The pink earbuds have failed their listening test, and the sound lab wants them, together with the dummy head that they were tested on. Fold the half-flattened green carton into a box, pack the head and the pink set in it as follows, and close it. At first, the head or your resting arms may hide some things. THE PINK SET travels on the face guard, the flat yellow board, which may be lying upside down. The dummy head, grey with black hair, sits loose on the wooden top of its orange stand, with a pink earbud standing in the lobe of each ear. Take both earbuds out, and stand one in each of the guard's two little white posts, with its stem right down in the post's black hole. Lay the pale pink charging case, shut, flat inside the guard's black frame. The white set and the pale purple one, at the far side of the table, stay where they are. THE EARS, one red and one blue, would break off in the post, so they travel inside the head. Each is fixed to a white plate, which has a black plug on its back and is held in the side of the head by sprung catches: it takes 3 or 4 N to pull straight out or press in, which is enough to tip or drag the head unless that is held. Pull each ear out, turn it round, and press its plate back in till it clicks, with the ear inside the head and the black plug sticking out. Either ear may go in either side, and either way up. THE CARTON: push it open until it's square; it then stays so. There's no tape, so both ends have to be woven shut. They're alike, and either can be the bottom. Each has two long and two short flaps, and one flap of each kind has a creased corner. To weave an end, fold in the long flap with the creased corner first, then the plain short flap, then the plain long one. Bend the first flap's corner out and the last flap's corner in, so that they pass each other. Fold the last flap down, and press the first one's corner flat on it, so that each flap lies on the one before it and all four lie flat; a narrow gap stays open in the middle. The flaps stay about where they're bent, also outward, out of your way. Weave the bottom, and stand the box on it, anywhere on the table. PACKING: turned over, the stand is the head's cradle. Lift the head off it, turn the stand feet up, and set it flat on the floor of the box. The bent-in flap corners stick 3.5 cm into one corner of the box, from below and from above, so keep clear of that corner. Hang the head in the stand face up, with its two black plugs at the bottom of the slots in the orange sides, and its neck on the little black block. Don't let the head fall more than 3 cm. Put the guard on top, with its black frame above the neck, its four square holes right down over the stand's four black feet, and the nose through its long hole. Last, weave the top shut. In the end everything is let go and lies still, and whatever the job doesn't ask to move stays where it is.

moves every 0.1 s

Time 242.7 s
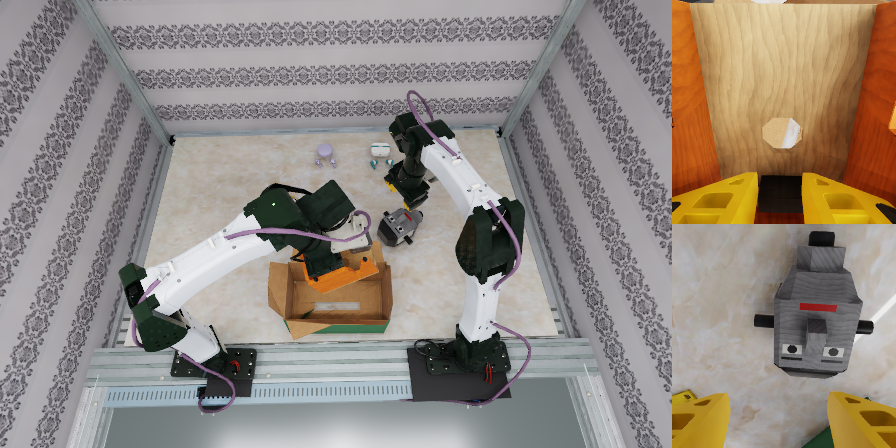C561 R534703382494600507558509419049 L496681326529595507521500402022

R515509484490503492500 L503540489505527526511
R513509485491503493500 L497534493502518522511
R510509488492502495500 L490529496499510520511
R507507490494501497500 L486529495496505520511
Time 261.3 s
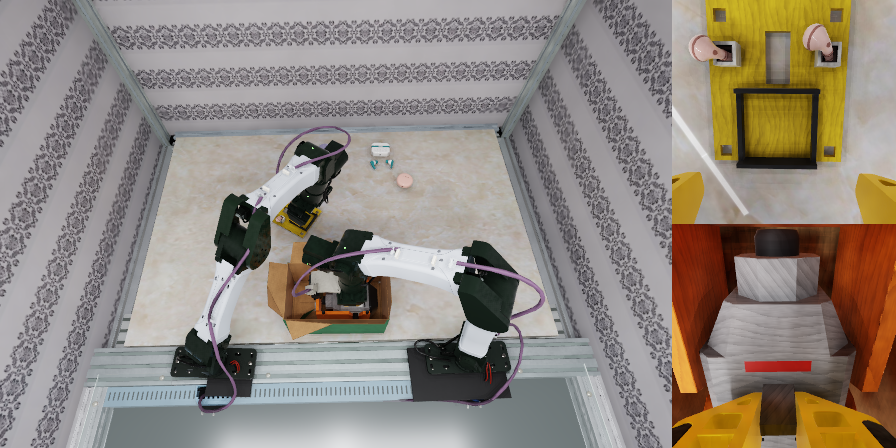C561 R505720319502600500498500600015 L472722386478597512552501585076

L493525500
R501500500500500500518 L491537501
R502500499499500500507 L489540505
R502485499 L493529511503499498500
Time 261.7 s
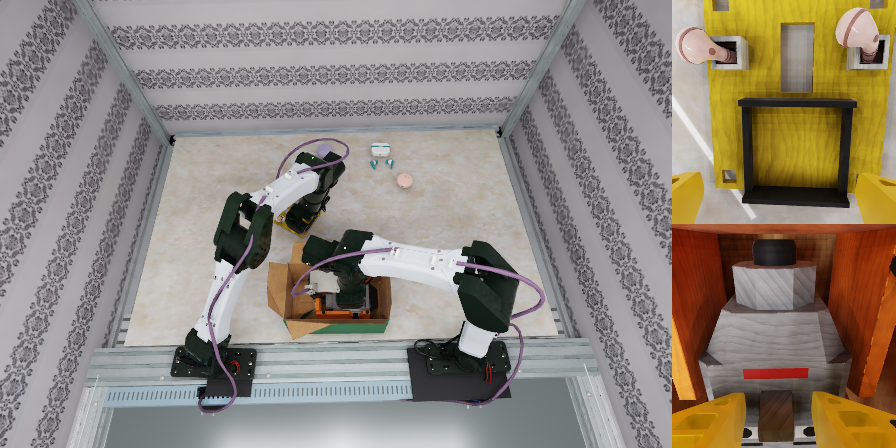C561 R505720320501600501498499600033 L469732384476597509552505585076

R503470499 L495523512504499497500
R503469499 L497517509503500498500
R502460500 L497515503
R505460499 L498511502
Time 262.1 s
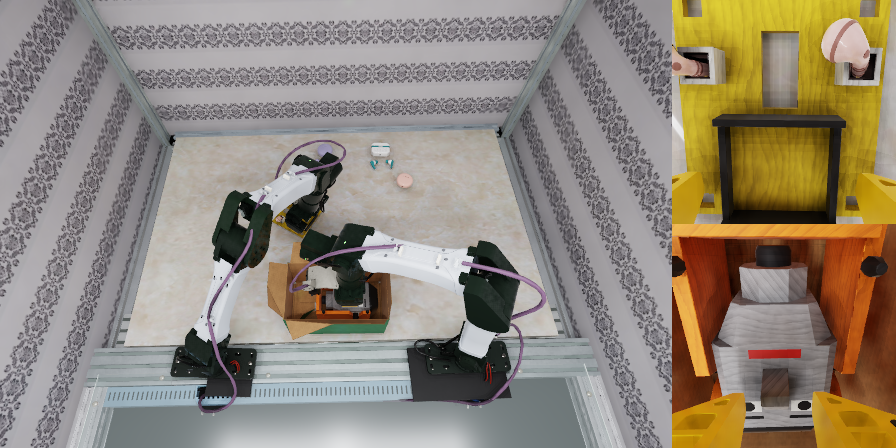C561 R504713320500600501498499600034 L469734387478597512552501585076

R505459498 L497510501
R506468497 L496510500
R508473497 L496510499
R509476497 L496509499
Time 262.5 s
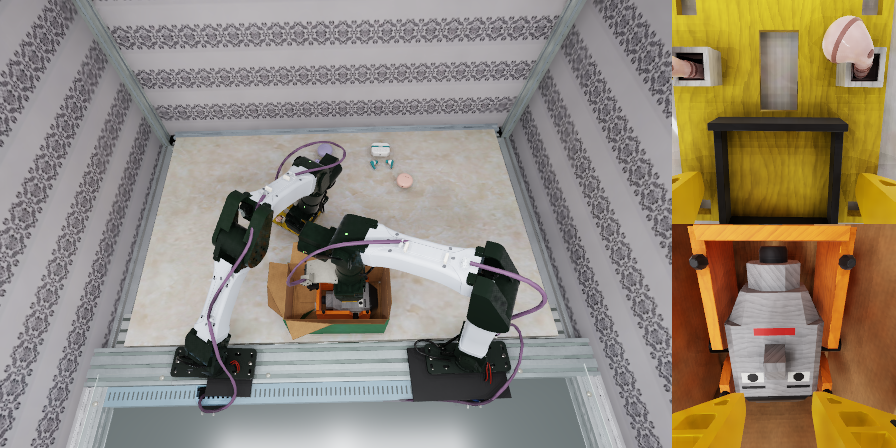C561 R504706320500600501498499600034 L469736387478597512552501585076

R506474498 L497506500
R505476498 L499503501
R505479498
R506481498
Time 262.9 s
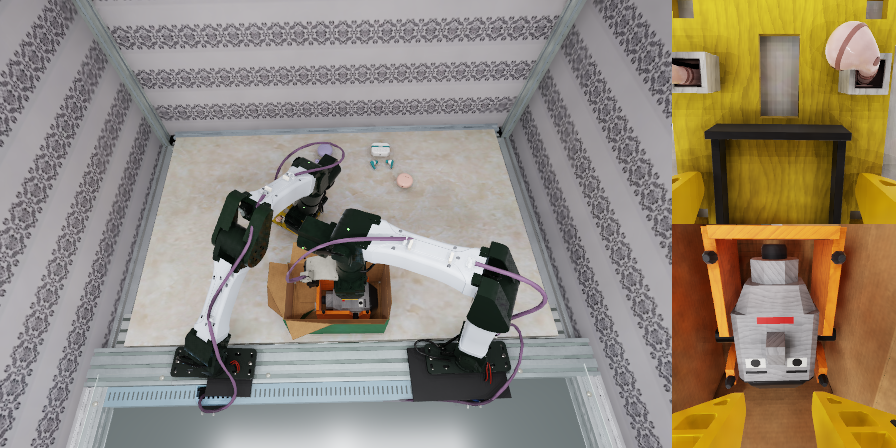C561 R504702320500600501498499600034 L468736387478597512552501585076

R505481498 L500502499
R504481498 L500502499
R504483498 L500502499
R504487498 L500502499
